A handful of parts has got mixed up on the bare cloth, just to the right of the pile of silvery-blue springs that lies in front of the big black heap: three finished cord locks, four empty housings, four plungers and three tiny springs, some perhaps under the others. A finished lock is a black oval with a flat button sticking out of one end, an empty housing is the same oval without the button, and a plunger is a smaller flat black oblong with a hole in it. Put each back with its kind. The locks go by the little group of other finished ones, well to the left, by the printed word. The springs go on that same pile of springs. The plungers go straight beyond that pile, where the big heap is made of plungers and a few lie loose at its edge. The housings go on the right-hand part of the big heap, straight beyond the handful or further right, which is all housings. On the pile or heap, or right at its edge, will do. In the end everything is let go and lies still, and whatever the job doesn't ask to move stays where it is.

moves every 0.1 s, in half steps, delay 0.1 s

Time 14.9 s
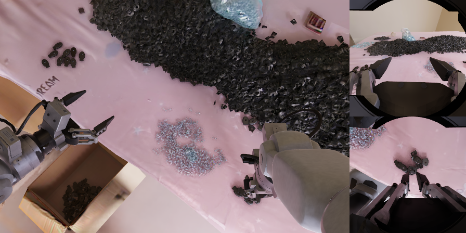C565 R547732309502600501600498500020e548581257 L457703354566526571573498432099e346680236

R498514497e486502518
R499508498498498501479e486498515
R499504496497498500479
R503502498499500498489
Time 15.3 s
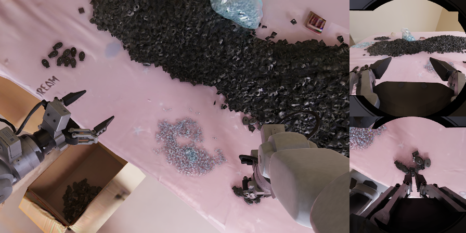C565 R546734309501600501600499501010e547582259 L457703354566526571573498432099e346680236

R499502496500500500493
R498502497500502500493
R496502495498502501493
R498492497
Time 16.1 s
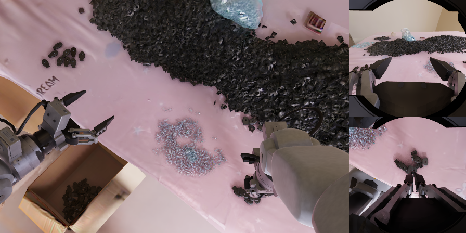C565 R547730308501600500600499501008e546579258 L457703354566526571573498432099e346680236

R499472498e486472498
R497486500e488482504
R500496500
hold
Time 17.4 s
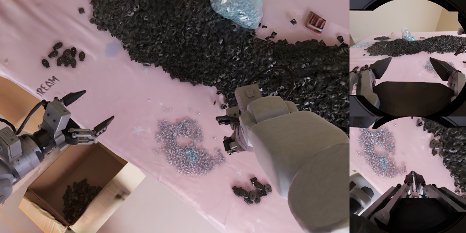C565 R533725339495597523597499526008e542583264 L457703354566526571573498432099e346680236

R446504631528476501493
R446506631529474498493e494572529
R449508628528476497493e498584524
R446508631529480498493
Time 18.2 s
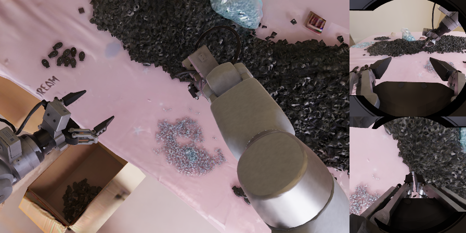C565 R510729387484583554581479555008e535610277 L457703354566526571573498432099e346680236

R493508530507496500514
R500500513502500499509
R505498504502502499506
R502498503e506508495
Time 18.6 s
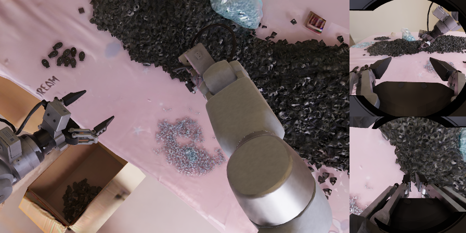C565 R509731393483580557580477555016e533617278 L457703354566526571573498432099e346680236

hold
hold
hold
hold
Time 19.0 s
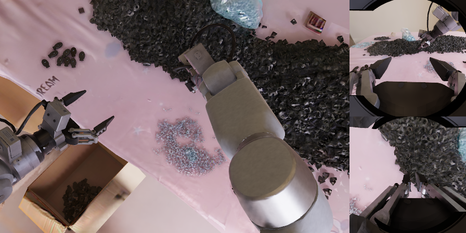C565 R509730393484580558580477555016e533618278 L457703354566526571573498432099e346680236

hold
hold
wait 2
R507488482496496498500
R513474468492494493500
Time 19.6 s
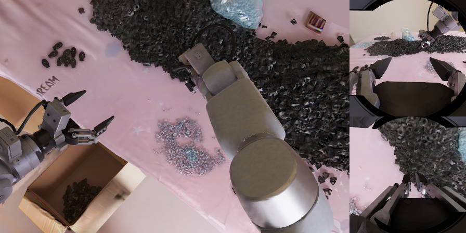C565 R509730392483580557580477556016e534616277 L457703354566526571573498432099e346680236

R534466432489486486519
R542472399484480482519e560444450
R552486376478476481513e564452439
R539486376479476486500
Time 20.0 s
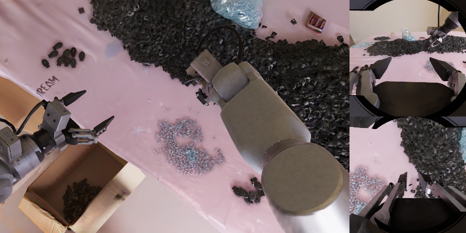C565 R517726376487587547570474566032e542606271 L457703354566526571573498432099e346680236

R540490377480474483500
R548496371477472482500
R552502369475472484500e533460450
R554502372478474484500e533470448
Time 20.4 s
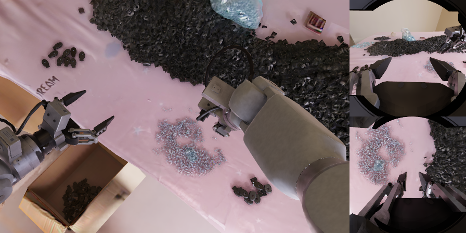C565 R527725350491595530553479582034e549595262 L457703354566526571573498432099e346680236

R548504374477474490500
R545504374476472488500
R553508378476474488500
R548510381477476492500e513480468
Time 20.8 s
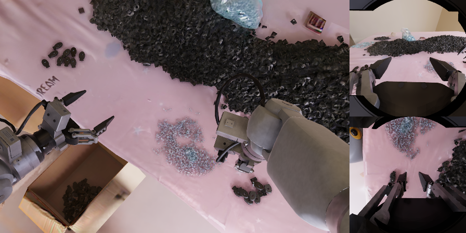C565 R537726324496599513533489594034e553588254 L457703354566526571573498432099e346680236

R538512414484482495500e514494475
R523514440489488496500
R507508472493494498500
R503500490
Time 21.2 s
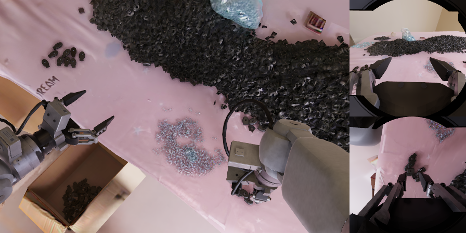C565 R544729308500600502522498598034e555586250 L457703354566526571573498432099e346680236

hold
hold
hold
hold
hold
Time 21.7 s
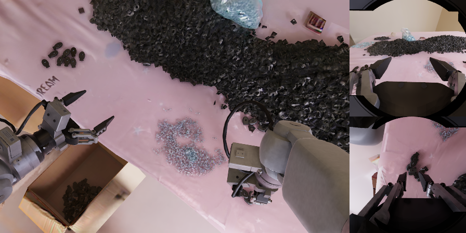C565 R544729307500600501521499598034e555586250 L457703354566526571573498432099e346680236

hold
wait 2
R500510500500496500500
R500518500500492500500
R502524499
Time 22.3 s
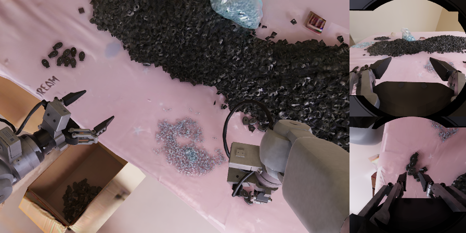C565 R544730307499600501520499598034e555586250 L457703354566526571573498432099e346680236

R502524499
R502522499
R499518498
R500516500
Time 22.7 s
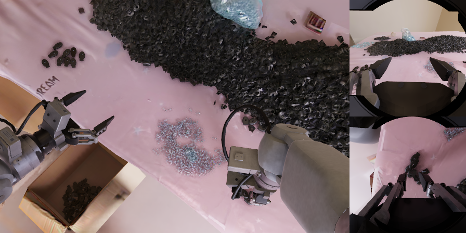C565 R544734307499600501518499598034e555589252 L457703354566526571573498432099e346680236

R500514500
R502508499502500499466
R502504499500500500466
R499502496500500500478
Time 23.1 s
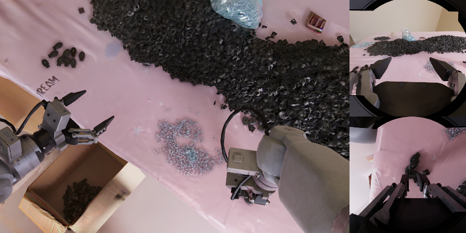C565 R544736307500600501518499598022e555590253 L457703354566526571573498432099e346680236

R500502497500500500479
R500502497500500500479
R500502497500500500479
R500490497
R499478498
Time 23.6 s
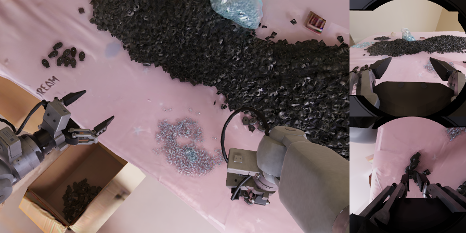C565 R544735307500600501518499598021e555590252 L457703354566526571573498432099e346680236

R501462502
R501452502
R498458501e508478477
R497468502e507486480
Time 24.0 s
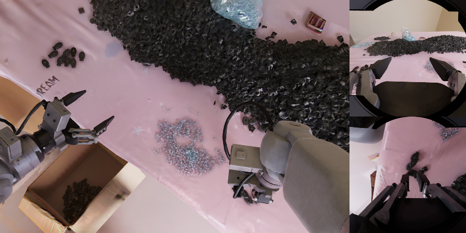C565 R545728307500600501518499598021e555585250 L457703354566526571573498432099e346680236

R496484501
R498492504
hold
hold
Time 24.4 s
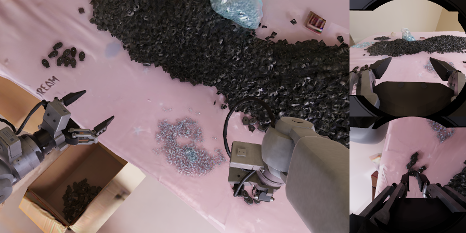C565 R544725307500600501518499598021e556584248 L457703354566526571573498432099e346680236

hold
R516498521
R533498538
R559504568
R575510586
R587512600
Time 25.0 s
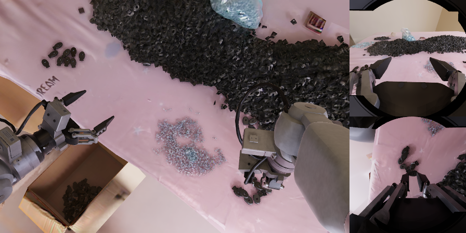C565 R552726315499600500517500598021e554589252 L457703354566526571573498432099e346680236

R592514603e484588549
R587516600e479604548
R582520596
R560520573
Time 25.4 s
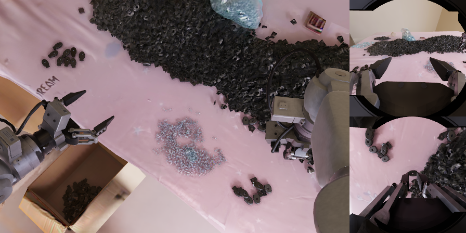C565 R568729334499600500517500599021e550605262 L457703354566526571573498432099e346680236

R544518549
R525510524502500499514
R508504511502500499509
R501498504501500502507
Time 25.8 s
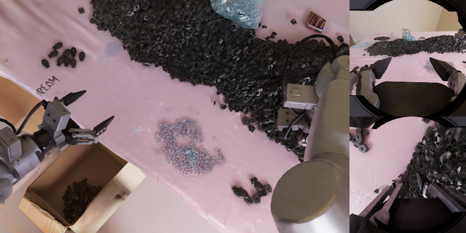C565 R575732341500600501517499598026e544618269 L457703354566526571573498432099e346680236

R498500504
R498500504
R495502504
R497500502
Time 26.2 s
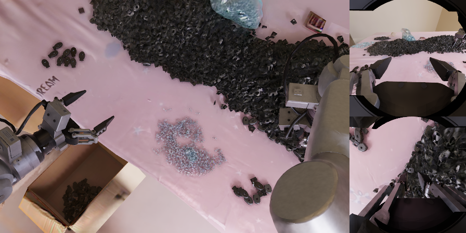C565 R576732342499600501517499598029e543619269 L457703354566526571573498432099e346680236

hold
hold
hold
hold
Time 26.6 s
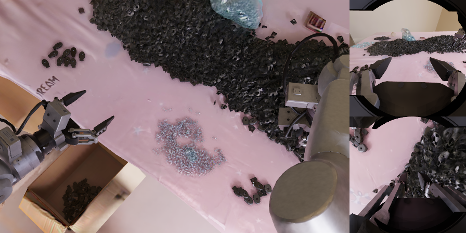C565 R575732342499600501517499598029e543619269 L457703354566526571573498432099e346680236

hold
hold
R503484488502500496500 L528506507500504513460
R508466477504500495500 L556512511500510527460
R524452435510500490500 L595510514501520542460
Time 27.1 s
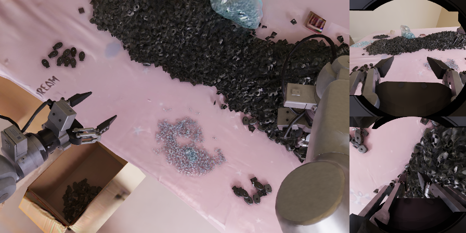C565 R575730341500600503518497598029e546614266 L460705355565532569572503430078e348682243

R531452404515500486500 L620516513500528553460
R524462379513498488500e577402360 L626516508499536556472e474388965
R500486427508496494500e542456416 L575510504500522533485e450356887
R496490431509498496500 L555552506499526558500e524272912
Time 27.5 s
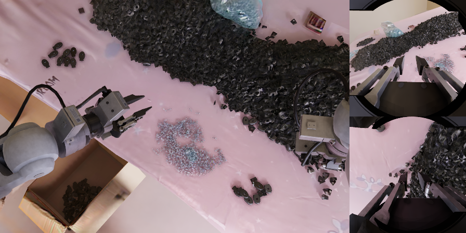C565 R584722325511599513518485597029e559595246 L485704354568547556554518418031e354687283

R510490440510498490500 L565572504501536574500e616226881
R518500434507500492500 L577572510502546583500e693188828
R499506468 L576578511506556591500e740146767
R498502487e507502482 L579572518508564591500e775138696
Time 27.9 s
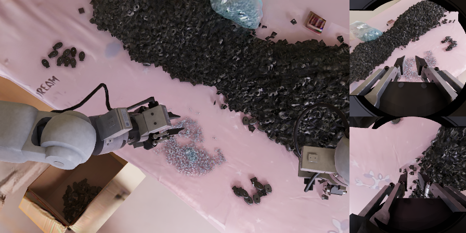C565 R585721314515597519516479596029e564590234 L504709342568564535527522406029e368660332

L578566514510574587500e782160623
L579554518512576579500e777208552
R501500494 L583538508507574560500e746286488
R502500496 L591528474498570541500e709378448
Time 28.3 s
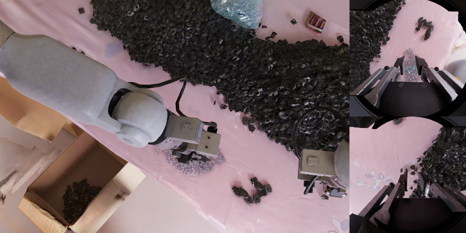C565 R585721314515597519515478596029e564590233 L521721329546589504471519406029e409621351

L584534435489564526500e665460436
L578534417485556516500
L554530442487536510500
L537526462491522504500
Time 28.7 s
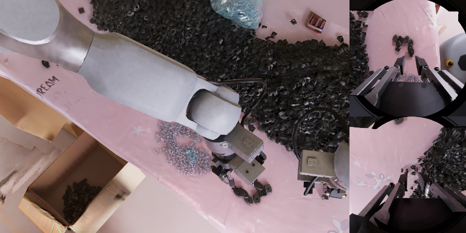C565 R585721313515597519515478596029e564590233 L537728313525594479430502429029e441610341

L516516491497508502500e511540494
L508504494
L504498502
hold
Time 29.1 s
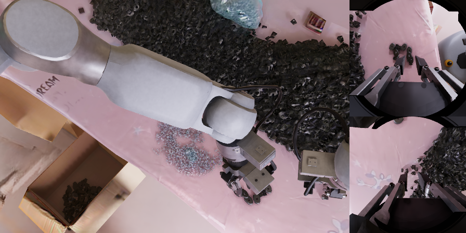C565 R585721313515597519515478596029e564590232 L540730310522594475425500434029e446616338

hold
hold
hold
L502508499
L504516499
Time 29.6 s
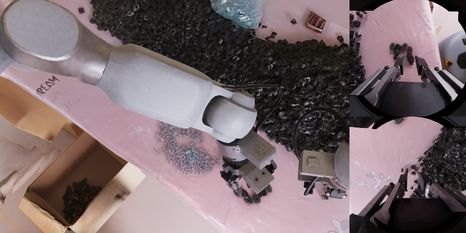C565 R585721313515597519515478596029e564590232 L540730310522594475425500434029e446616338

L504522499
L503520500
L500518500
L500514500
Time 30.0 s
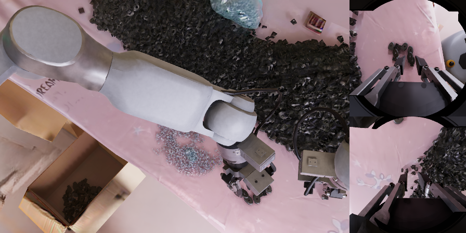C565 R585721313515597519515478596029e564590232 L540735310522594475425500434029e446621338

L500512500
L502510499
L502506499499500498471e494516502
L500502500500500500471
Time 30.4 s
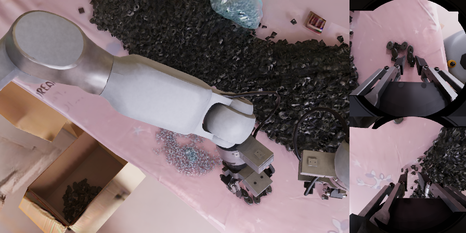C565 R585721313515597519515478596029e564590232 L540737310522594475425500434024e446623337

L500500503500500500482
L500500503500500500486
L500500503500500500486
L498500501500500500486
L500488500
L501476502
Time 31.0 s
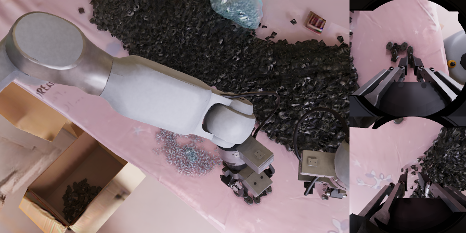C565 R585721313515597519515478596029e564590232 L540737310522594474425500434015e445624338

L501460502
L500452500e484484512
L499458498e486488511
L501468494
